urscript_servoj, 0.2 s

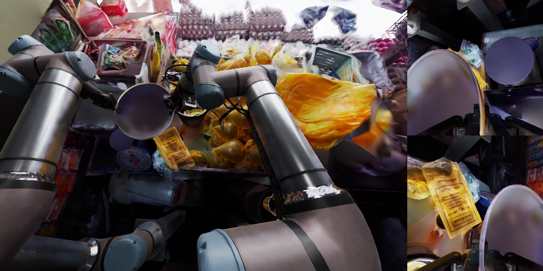R joints 101 -70 81 -97 -56 0, 544 146 262, -16 53 -83, -13 82 55, 8. L joints 102 -71 77 -79 -115 26, 541 388 268, -15 -47 -87, 12 87 -48, 8. Camera 212 -31 817, 37 5 -93, 5 -100 -4
servoj([1.7715, -1.2272, 1.4202, -1.6925, -0.9823, 0.0074]) # right
rq_move(232) # right
servoj([1.7847, -1.2394, 1.3380, -1.3862, -2.0044, 0.4452]) # left
rq_move(231) # left

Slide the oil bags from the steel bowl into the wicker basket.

servoj([1.7893, -1.2290, 1.4281, -1.6936, -0.9720, 0.0301]) # right
rq_move(254) # right
servoj([1.8010, -1.2354, 1.3331, -1.3584, -2.0042, 0.4639]) # left
rq_move(254) # left
